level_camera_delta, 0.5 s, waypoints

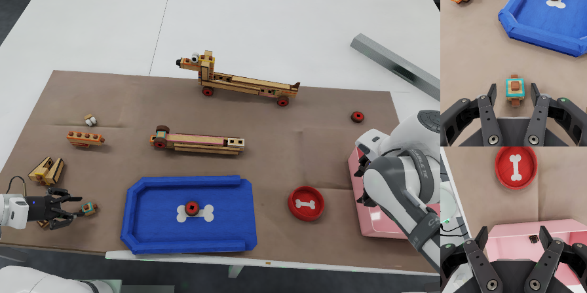R 426 766 315, 0 100 0, 16 0 99, 81. L -455 924 307, 68 68 28, 39 -1 -92, 56. Camera 975, 2 86 51, 100 -2 0

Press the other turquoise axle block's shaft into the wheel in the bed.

R500500500500500500501 L505528499499500504501
